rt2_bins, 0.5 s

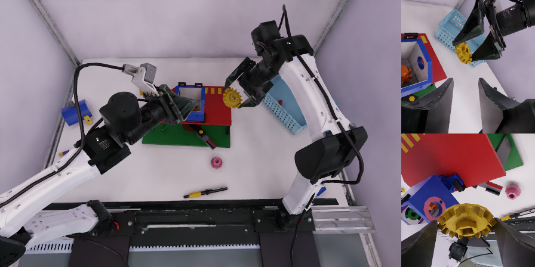R 352 -134 253, 27 31 -91, -57 -71 -41, 69. L 273 9 337, 74 -67 -9, -50 -62 60, 28. Camera -89 -10 837, 47 -2 -88, -2 -100 1

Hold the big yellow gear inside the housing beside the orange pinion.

0 120 159 163 154 123 106 169 141 115 135 127 124 131 170
